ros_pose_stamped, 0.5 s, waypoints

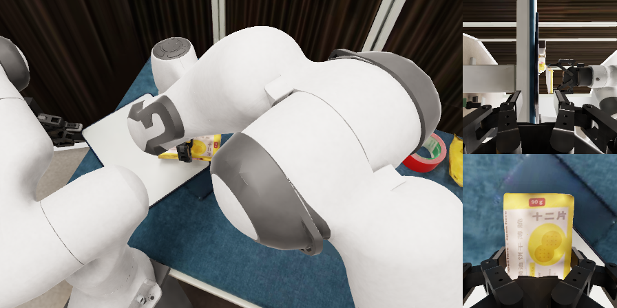R 351 240 50, -1 -1 -100, -96 -28 1, 77. L 302 551 5, 30 -95 0, 0 0 100, 42. Camera -74 -31 874, 46 17 -87, 35 -94 0
right_pose: {position: {x: 0.3507, y: 0.2400, z: 0.0495}, orientation: {x: 0.799, y: -0.601, z: -0.001, w: 0.008}}
right_gripper: {position: 0.0766}
left_pose: {position: {x: 0.3021, y: 0.5511, z: 0.0052}, orientation: {x: 0.698, y: 0.108, z: 0.107, w: 0.700}}
left_gripper: {position: 0.0418}

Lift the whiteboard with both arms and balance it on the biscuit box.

right_pose: {position: {x: 0.2866, y: 0.1667, z: 0.0529}, orientation: {x: 0.745, y: -0.667, z: 0.002, w: 0.001}}
right_gripper: {position: 0.0367}
left_pose: {position: {x: 0.3050, y: 0.5452, z: 0.0050}, orientation: {x: 0.699, y: 0.109, z: 0.109, w: 0.698}}
left_gripper: {position: 0.0016}
